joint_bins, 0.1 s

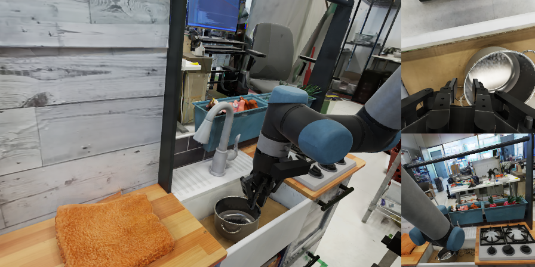R joints -200 -31 100 -159 -90 -190, 617 -75 90, 0 1 -100, 17 98 1, 24. Camera 321 395 509, 70 -58 -43, -58 -80 14

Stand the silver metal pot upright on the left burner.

128 128 128 128 128 128 73
